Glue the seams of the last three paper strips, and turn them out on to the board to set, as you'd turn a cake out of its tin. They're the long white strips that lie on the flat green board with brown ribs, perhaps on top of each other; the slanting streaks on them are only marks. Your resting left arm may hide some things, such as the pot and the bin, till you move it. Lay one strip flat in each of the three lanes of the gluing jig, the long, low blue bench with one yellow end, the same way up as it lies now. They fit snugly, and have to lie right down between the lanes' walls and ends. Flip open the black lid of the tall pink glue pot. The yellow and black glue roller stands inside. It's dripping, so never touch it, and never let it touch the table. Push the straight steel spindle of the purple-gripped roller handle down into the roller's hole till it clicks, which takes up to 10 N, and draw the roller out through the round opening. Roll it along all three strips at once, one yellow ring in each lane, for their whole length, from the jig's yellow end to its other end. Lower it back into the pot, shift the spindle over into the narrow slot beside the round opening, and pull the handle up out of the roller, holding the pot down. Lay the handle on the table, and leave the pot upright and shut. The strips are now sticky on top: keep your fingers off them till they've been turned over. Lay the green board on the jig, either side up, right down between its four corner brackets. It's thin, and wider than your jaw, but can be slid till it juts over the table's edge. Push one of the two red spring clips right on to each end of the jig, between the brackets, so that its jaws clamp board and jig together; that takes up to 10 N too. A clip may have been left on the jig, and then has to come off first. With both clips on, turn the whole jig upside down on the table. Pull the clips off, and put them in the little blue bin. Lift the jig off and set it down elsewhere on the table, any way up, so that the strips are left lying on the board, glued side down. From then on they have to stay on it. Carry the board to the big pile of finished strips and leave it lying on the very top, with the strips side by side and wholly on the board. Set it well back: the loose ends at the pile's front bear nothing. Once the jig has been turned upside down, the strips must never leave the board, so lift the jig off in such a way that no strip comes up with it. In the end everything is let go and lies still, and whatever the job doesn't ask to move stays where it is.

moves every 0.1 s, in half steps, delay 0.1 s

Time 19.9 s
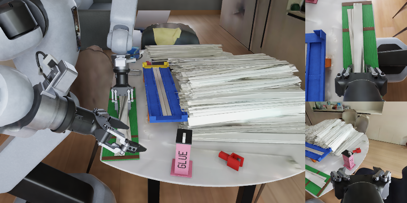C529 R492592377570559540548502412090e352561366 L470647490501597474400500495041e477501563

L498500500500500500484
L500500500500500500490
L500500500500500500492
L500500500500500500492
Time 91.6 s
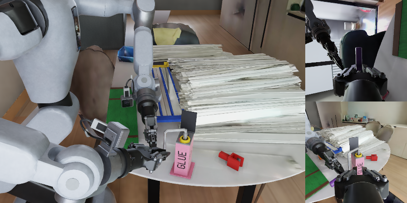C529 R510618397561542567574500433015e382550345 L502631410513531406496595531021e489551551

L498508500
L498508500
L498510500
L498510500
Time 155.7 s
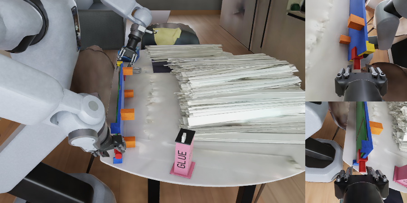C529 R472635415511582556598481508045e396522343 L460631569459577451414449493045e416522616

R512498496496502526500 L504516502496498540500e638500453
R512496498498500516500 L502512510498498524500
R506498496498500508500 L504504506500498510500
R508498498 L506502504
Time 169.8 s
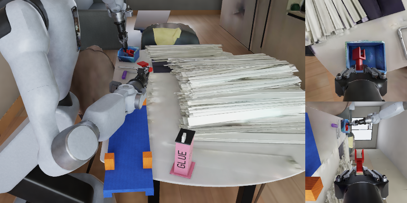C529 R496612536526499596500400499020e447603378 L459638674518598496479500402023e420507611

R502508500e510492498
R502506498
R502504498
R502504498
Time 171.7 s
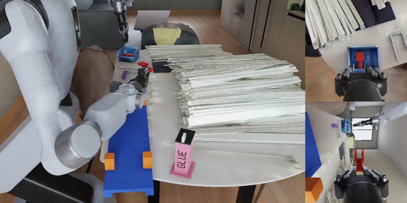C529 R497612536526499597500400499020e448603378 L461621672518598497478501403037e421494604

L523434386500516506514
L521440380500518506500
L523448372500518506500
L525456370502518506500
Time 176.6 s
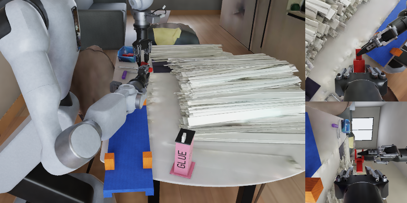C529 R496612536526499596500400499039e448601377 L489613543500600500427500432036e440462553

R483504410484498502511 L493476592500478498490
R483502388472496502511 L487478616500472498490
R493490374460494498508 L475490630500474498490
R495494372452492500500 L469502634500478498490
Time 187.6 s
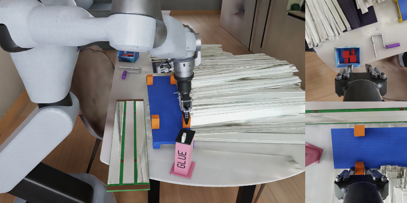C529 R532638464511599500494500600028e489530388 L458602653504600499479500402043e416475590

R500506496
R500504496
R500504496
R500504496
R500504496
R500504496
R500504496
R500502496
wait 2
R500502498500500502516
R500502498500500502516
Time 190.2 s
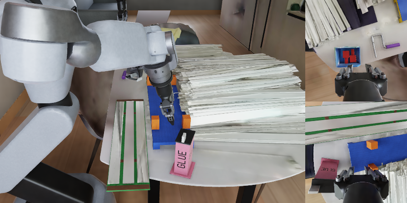C529 R515623441526593527506470595034e447532350 L458602653504600499479500402043e416475590

R405502403540518486500
R409502401540520486500
R415502399540522486500
R415502395540524486500
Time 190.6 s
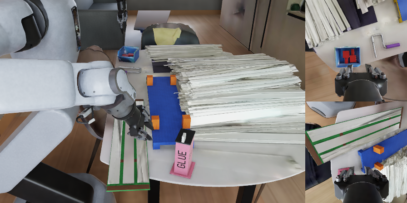C529 R498623421542577549512443581034e392543343 L458602653504600499479500402043e416475590

R419502391538524486500e331472584
R421504387538524486500e387448571
R419508379538524486500
R421524385540526486500
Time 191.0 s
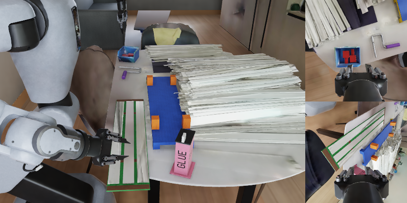C529 R481621401557554562513420558034e359541358 L458602653504600499479500402043e416475590

R423534397544526484500e498480502
R445562440544526484500e534502470
R452596474540524490500
R472598508540520486500
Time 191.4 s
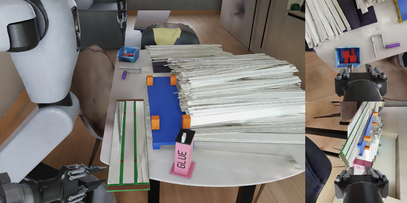C529 R468629386573525563509404528034e356543360 L458602653504600499479500402043e416475590

R486596516536520486500e526622502
R492578518528514490500e520606512
R494562514522510492500
R500532504510506496500
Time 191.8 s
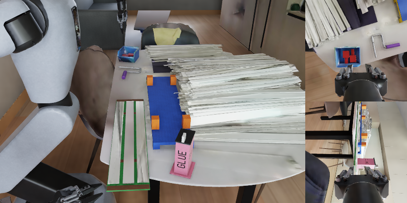C529 R464645389582503558502400503034e360563360 L458602653504600499479500402043e416475590

R502512500
R504500496
R504498496
R504498496
R504498496
R504498496
R504498496
R504498498
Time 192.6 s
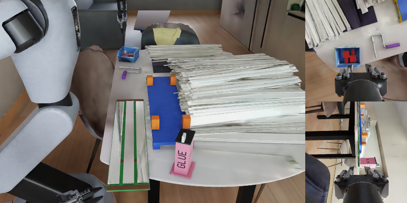C529 R464648390583501556501400500034e360568362 L458602653504600499479500402043e416475590

hold
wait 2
R514500510
R528500518
R534498524
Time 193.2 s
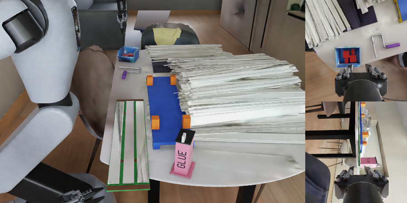C529 R466648390583502556501400501034e361568362 L458602653504600499479500402043e416475590

R532498526
R528498524
R526498522
R516500514
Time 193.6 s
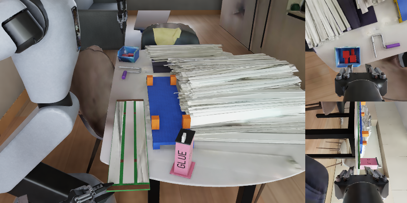C529 R473648395583501556501400501034e362571362 L458602653504600499479500402043e416475590

R506500506
hold
hold
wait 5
R498500500500500498466
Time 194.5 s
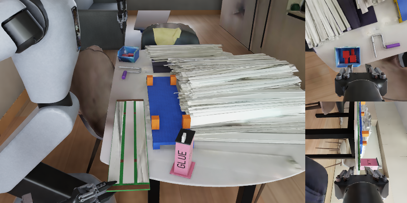C529 R474648396583501556501400501034e362572363 L458602653504600499479500402043e416475590

R498500500500500498466
R500500502500500500477
R500498502500500500495
R500498502500500500494
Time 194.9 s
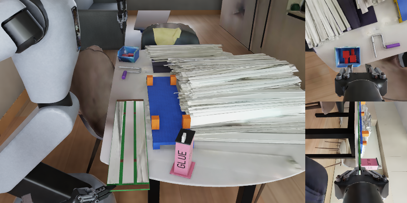C529 R474648396583501556500400501006e362572363 L458602653504600499479500402043e416475590

R500498500500500500494
R500480500
R498462498
R498442496502500498494
R500432498
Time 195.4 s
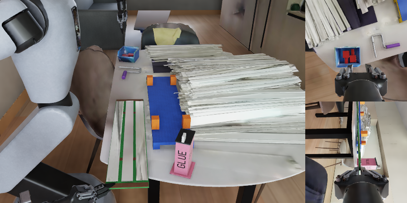C529 R473644395583501556501400501006e360568362 L458602653504600499479500402043e416475590

R498428500
R498424502504498500494
R498424500
R498424500
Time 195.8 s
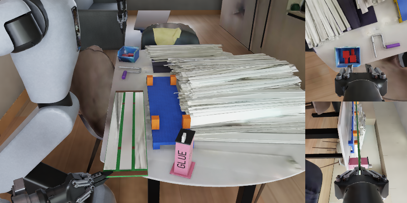C529 R473632394583501555501400500006e357557361 L458602653504600499479500402043e416475590

R498426502e496436492
R498426504e498436494
R506428514504498498494
R512430522
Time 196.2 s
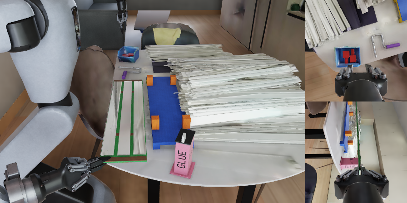C529 R472618394583501555501400499006e356545360 L458602653504600499479500402043e416475590

R524440542
R533450556e506478496
R541460568e516494486
R543472576
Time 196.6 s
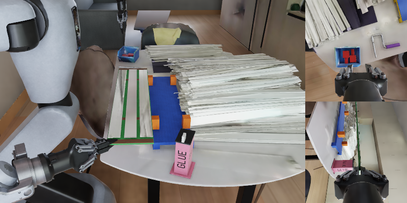C529 R478609401584501555501400499006e355540360 L458602653504600499479500402043e416475590

R545476578
R545474578
R545474576
R545476576
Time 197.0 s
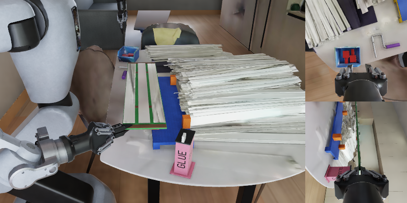C529 R487606415584501555502400499006e360544357 L458602653504600499479500402043e416475590

R547476574e554530466
R549478574e564530463
R551480574
R551482570
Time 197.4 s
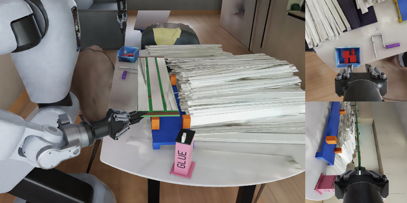C529 R497604428584501555501400499006e370551351 L458602653504600499479500402043e416475590

R555482568
R557484567
R559484563
R559484561e552580508
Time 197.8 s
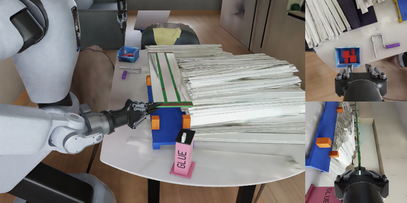C529 R509603441583501555502400499006e385561347 L458602653504600499479500402043e416475590

R563488557
R566486553
R568486551e519620558
R568488551e519624572
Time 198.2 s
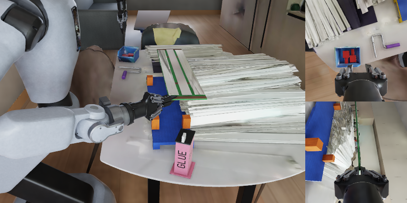C529 R522603452583501556502400499006e394580352 L458602653504600499479500402043e416475590

R568486549
R570488549
R568490551e531606604
R568490549e537596608
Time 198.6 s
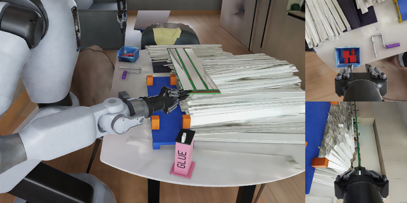C529 R536603462583501556502400499006e400603368 L458602653504600499479500402043e416475590

R572486545
R572486543
R568490547e553552596
R566492549e551544596
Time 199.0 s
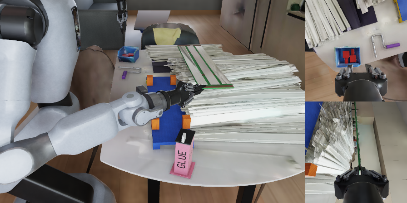C529 R550603472583500556501400499006e409618388 L458602653504600499479500402043e416475590

R560492537
R552494528
R534510522498498498494e521516560
R520520518e503516558
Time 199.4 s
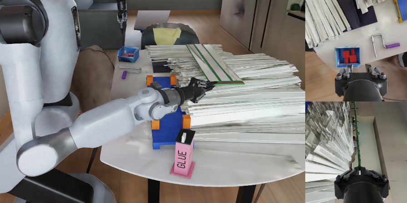C529 R560603480583500556501400499006e417623402 L458602653504600499479500402043e416475590

R512524500498502500494
R506522494
R500508496e490504520
Re492504520
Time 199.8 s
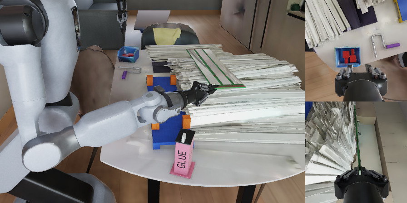C529 R563608481583501556500400500006e417625408 L458602653504600499479500402043e416475590

hold
R500496496
R500496498
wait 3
R500502500
R500506500
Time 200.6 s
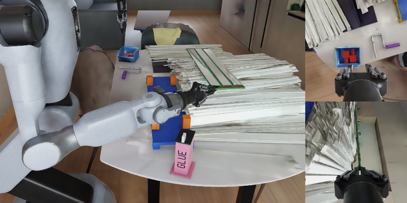C529 R562608481583501556500400500006e416626411 L458602653504600499479500402043e416475590

R500510500
R500512500e492504522
R500516500e492504526
R500516498
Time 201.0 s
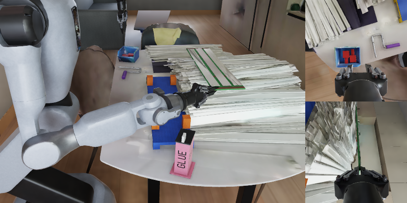C529 R562609481583500556500400500006e416626412 L458602653504600499479500402043e416475590

R500510498
R500506498
R500504498
R500504498
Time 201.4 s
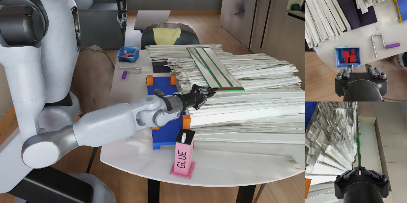C529 R562611481583500556500400500006e415626414 L458602653504600499479500402043e416475590

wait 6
R500504500
R500506500
R500504500500500500520
R500502502500500500520
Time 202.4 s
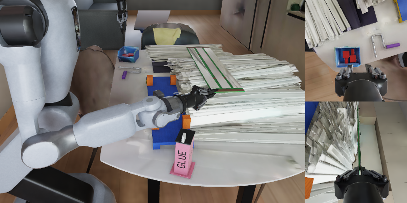C529 R562612481583500556500400500007e415626414 L458602653504600499479500402043e416475590

R500502502500498500517
R500502502500498500505
hold
hold
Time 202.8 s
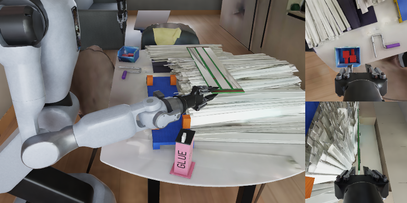C529 R562612481582500557500400500025e414626413 L458602653504600499479500402043e416475590

hold
R482500488
R462500476
R442500459
R432496455
R442496461
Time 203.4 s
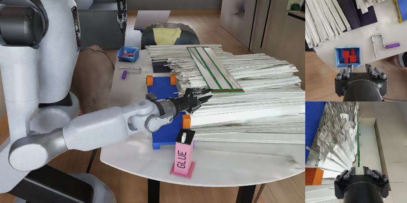C529 R554612475582500557500400500025e407625409 L458602653504600499479500402043e416475590

R456496474
R478498488
R492500496
hold
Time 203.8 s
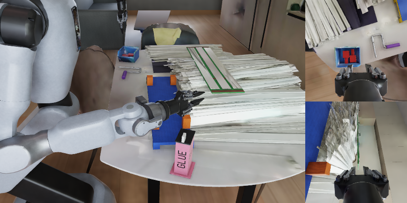C529 R547611470582500557500400500025e399624405 L458602653504600499479500402043e416475590

hold
hold
hold
hold
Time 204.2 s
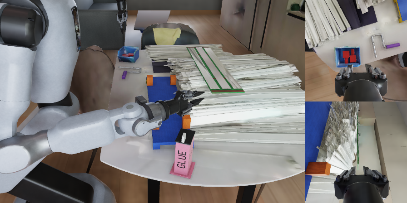C529 R547611470582500557500400500025e399624405 L458602653504600499479500402043e416475590

hold
hold
hold
hold
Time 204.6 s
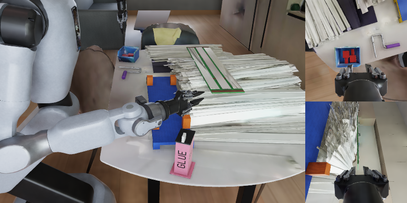C529 R547611470582500557500400500025e398624405 L458602653504600499479500402043e416475590

hold
hold
hold
hold
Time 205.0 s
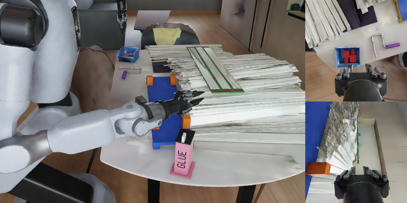C529 R547611470582500557500400500025e398624405 L458602653504600499479500402043e416475590

done
